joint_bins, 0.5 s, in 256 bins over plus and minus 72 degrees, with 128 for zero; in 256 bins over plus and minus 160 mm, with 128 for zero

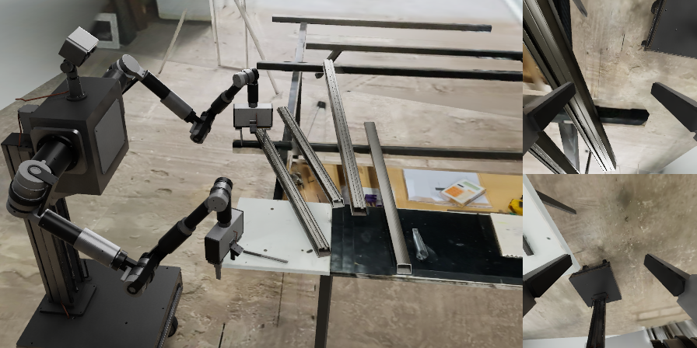R joints 151 -83 -91 -79 6 141 17, 602 -348 66, -1 0 -100, -31 -95 1, 82. L joints -132 -82 114 -104 -33 138 43, 586 369 66, -1 -1 -100, -99 -15 1, 82. Torso joints 530. Base. Camera 859 -1557 1241, -10 82 -56, 99 12 0

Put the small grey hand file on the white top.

128 128 128 128 128 128 128 255 128 128 128 128 128 128 128 254 128 134 133 130
